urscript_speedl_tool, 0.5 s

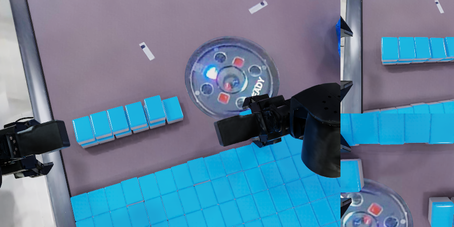R 183 881 288, -16 96 24, -26 -27 93, 66. L -255 815 213, 22 93 30, 25 24 -94, 66. Camera 925, 0 94 33, 100 0 0

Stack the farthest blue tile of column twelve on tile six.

speedl(in_tool([0.000, 0.000, 0.017, 0.53, 0.08, 0.03]), a=5) # right
rq_move(96) # right
speedl(in_tool([0.000, 0.000, 0.000, 0.00, 0.00, 0.00]), a=5) # left
rq_move(97) # left
